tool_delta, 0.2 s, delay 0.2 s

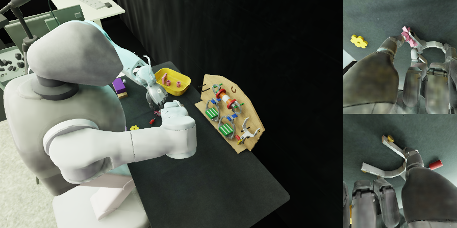R 3 909 696, -1 100 -1, -44 -1 -90, 70, tips -59 -57 202, -58 -142 201, -27 -79 96, -7 -82 91, 12 -87 82. L -85 873 740, -1 100 0, 91 1 -42, 27, tips -51 76 195, -49 112 194, -26 79 97, -7 82 92, 11 86 82. Camera 926, 0 78 63, 100 0 0

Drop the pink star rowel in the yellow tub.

R500500500500500500457t500500500i500500500 L500500510500500500473t503505498i501496499m500500500l500500500
